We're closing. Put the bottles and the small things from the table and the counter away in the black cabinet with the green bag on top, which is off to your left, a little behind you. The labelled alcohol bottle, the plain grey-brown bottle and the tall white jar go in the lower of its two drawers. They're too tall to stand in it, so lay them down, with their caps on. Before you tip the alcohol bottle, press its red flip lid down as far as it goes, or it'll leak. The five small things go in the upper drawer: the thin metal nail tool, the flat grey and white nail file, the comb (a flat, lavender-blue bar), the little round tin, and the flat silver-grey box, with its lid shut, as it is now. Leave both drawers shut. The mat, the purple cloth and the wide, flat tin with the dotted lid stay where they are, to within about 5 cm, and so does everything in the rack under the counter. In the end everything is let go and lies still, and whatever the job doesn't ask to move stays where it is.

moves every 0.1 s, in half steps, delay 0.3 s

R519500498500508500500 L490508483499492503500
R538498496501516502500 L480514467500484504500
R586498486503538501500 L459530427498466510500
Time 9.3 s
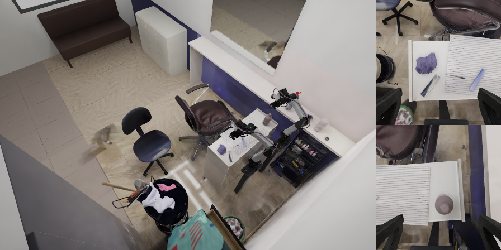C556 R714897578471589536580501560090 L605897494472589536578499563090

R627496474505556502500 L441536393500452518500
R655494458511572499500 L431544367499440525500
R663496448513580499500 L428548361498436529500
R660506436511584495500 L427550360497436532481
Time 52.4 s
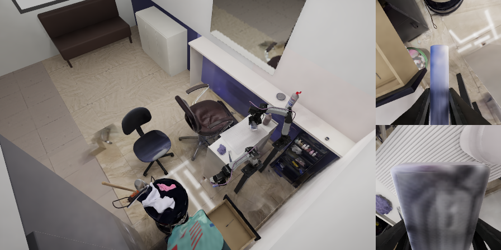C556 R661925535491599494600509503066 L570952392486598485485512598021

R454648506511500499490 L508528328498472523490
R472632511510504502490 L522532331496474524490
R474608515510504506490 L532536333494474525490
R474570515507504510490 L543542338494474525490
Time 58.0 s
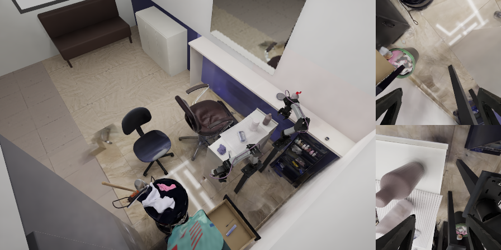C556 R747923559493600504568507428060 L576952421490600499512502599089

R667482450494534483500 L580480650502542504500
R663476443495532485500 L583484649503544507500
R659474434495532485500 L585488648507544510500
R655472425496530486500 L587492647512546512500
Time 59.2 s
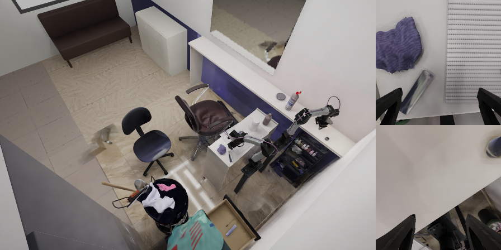C556 R822916523510599494499494400060 L615951496487597522585499553089

R561504438511506490500 L617512593528542513500
R533502476509500491500 L587510567523530511500
R519498498507496492500 L561506549518520509500
R513498509506494495500 L521496530513506509500
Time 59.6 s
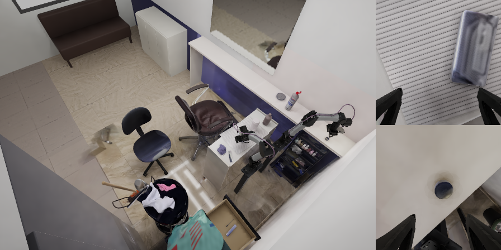C556 R838916503512599494483496401060 L638954514494593537597497523089

R511498510506494495500 L499494516511498508500
R511498510506496495500 L487496506506494508500
R509500509506496495500 L487498500503494507500
R508500507505496496500 L489498496503496505500
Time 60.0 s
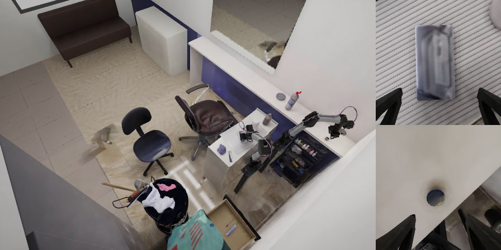C556 R839916500513599495483497402060 L649956522498589545600498508089

R507500506 L489498496503496505500
R504500503 L492498497
L493494499
L496492502
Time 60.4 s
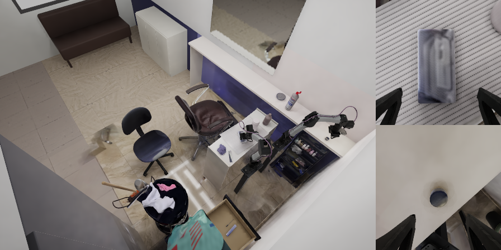C556 R840916501515599497485499401060 L649956522497589545600499510089

L498492501
L500496500
hold
hold
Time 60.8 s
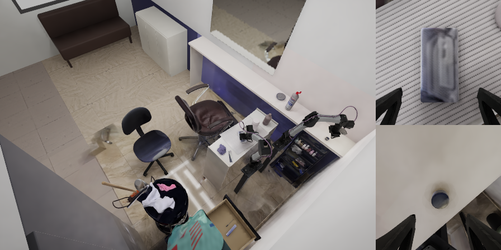C556 R841916501515599498485500401060 L648956522495589546599500511089

hold
hold
hold
hold
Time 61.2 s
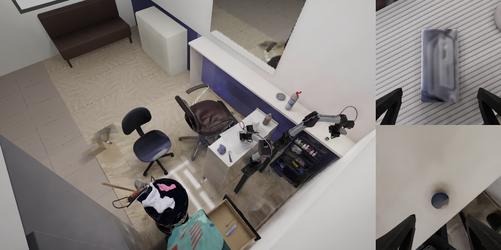C556 R841916501515599498485500401060 L648955522494588546599501511089

R498508501501500506500 L499508507
R498518501501500511500 L499516512
R496540502502500519500 L496536524
R499562503504500527500 L495558531
R498572501505500524500 L495568536
R496574502504500518500 L495564540
R495560503502500510500 L495546540
